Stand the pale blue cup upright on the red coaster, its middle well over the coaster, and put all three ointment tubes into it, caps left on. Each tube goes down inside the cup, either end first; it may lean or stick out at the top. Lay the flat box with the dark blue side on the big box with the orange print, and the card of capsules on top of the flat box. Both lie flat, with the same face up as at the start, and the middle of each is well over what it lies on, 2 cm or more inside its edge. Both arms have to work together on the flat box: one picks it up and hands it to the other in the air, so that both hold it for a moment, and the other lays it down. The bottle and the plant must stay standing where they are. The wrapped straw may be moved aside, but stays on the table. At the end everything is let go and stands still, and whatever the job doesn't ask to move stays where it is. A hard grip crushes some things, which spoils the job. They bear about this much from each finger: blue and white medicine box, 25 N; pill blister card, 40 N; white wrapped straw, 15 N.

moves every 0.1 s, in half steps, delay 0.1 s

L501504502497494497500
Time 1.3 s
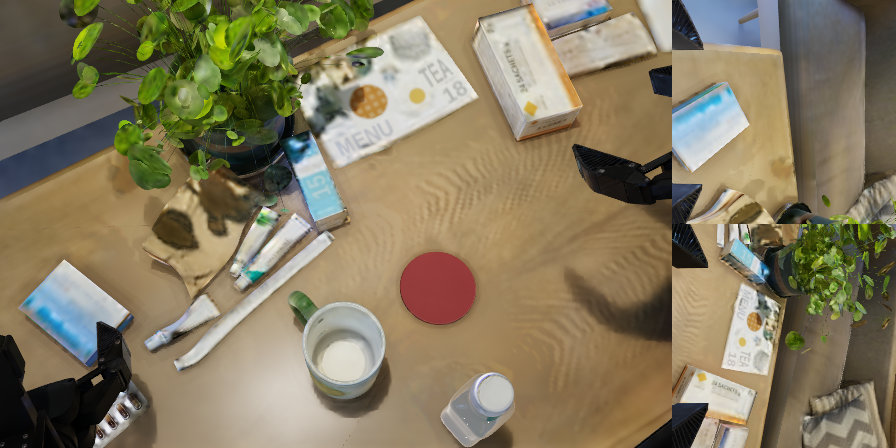C568 R560660345445559559572498569108e615646235 L424696300473560575594500534108e478654180

L503508505493488496500
L506510514490480491500
L509512519489476489500e508508560
L512512524487474488500e506506568
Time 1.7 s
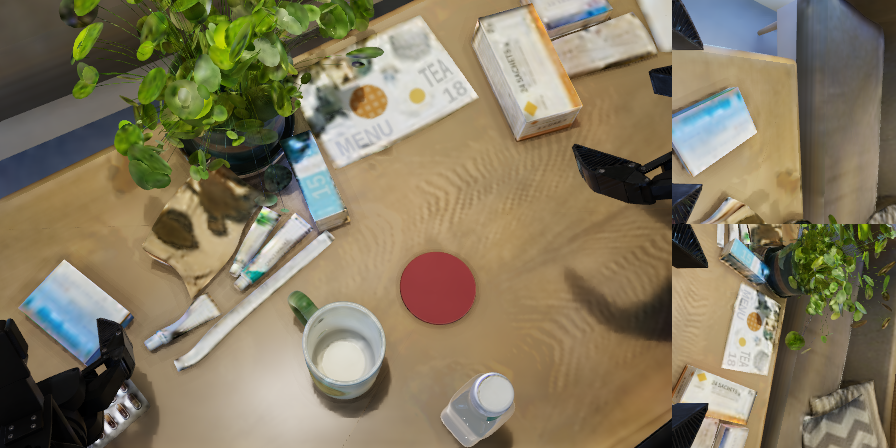C568 R560660345445559559572498569108e615646235 L425699301467567566588498547108e481656188

L507516519484474489500
L512514524485474487500
L507516519485474487500
L501516517485472487500
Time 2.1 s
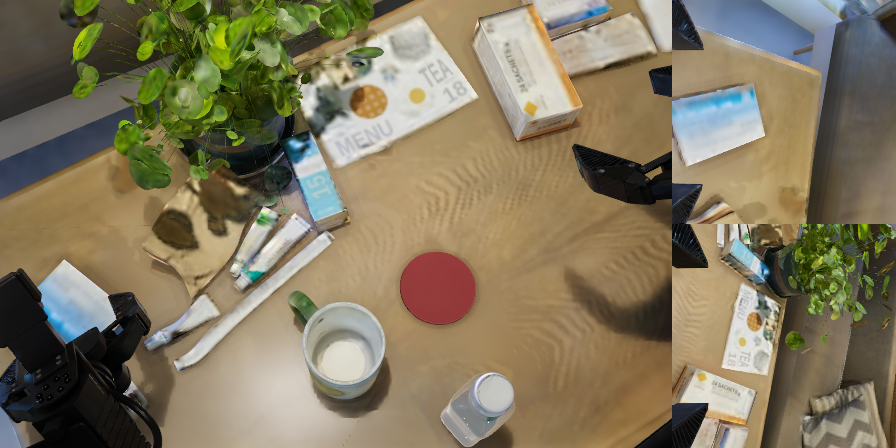C568 R560660345445559559572498569108e615646235 L427703304462576552579498561108e480656199

L501518517485472487500
L501520517486474490500
L505522518486478490500
L507516512491488493500
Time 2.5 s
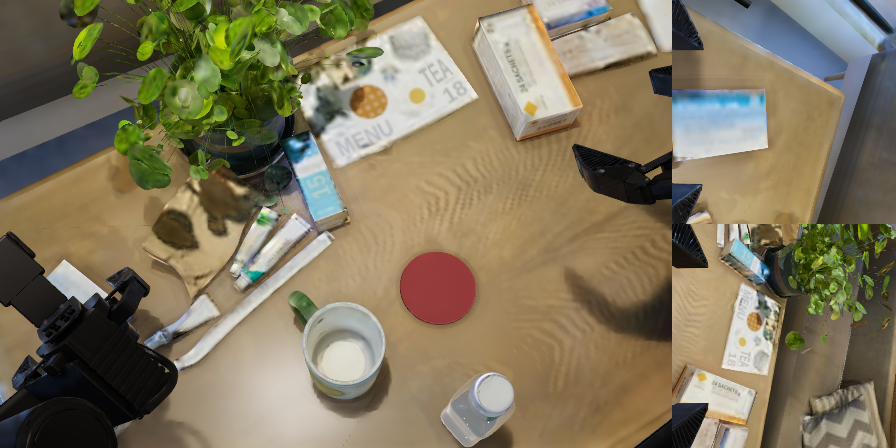C568 R560660345445559559572498569108e615646235 L428707306460585533563500577108e475655208

L504512509
L503516503498498499500e470498489
L504518501e463498485
L498516499
